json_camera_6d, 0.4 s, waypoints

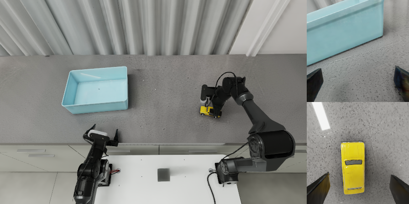R 295 19 836, -3 41 91, 27 -87 41, 86. L -229 132 809, 8 -63 77, 95 27 12, 100. Camera 781, -2 -55 -83
{"right": {"position": [0.295, 0.019, 0.836], "rotation": [-0.963, -0.257, 0.085, 0.269, -0.874, 0.406], "gripper": 0.086}, "left": {"position": [-0.229, 0.132, 0.809], "rotation": [0.288, -0.726, -0.624, 0.954, 0.275, 0.121], "gripper": 0.100}}

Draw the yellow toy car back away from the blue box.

{"right": {"position": [0.296, 0.024, 0.829], "rotation": [-0.966, -0.242, 0.088, 0.256, -0.866, 0.430], "gripper": 0.085}, "left": {"position": [-0.229, 0.132, 0.809], "rotation": [0.288, -0.726, -0.624, 0.954, 0.274, 0.121], "gripper": 0.100}}
